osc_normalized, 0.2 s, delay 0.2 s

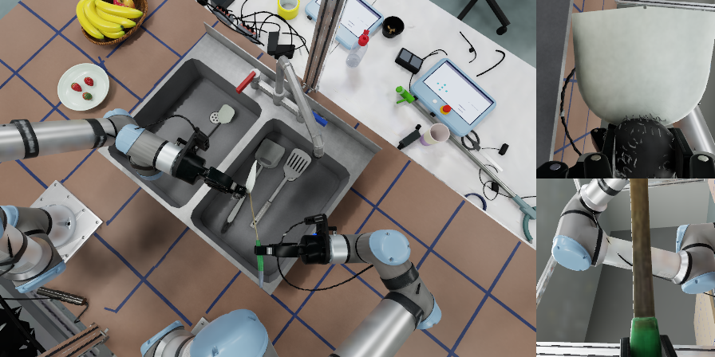R 430 -249 293, -62 76 19, -14 12 -98, 22. L 512 -117 299, 25 -95 -16, 14 -13 98, 40. Camera 492 -229 976, 13 12 -98, 64 -77 -1

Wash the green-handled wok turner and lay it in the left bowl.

[0.000, 0.000, 0.000, 0.000, 0.000, 0.000, 1.00, 0.071, 0.025, -0.005, 0.000, 0.000, 0.000, 1.00]
